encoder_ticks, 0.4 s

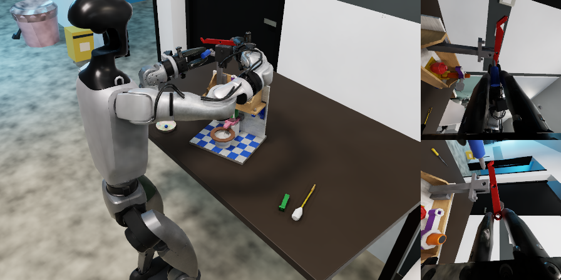R joints -80 -46 48 45 -8 -57 16, 395 -15 343, 41 91 -11, -4 14 99, 14. L joints -26 -1 -43 -43 -60 -34 65, 296 30 318, 98 -12 15, -13 20 97, 14. Camera -293 -829 783, 47 65 -60, 81 -58 0
1138,1523,2598,2560,1956,1404,2232,14,1748,2040,1563,1558,1371,1663,2790,14

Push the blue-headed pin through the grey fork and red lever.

1137,1522,2602,2560,1959,1404,2232,0,1746,2051,1556,1586,1348,1629,2765,0
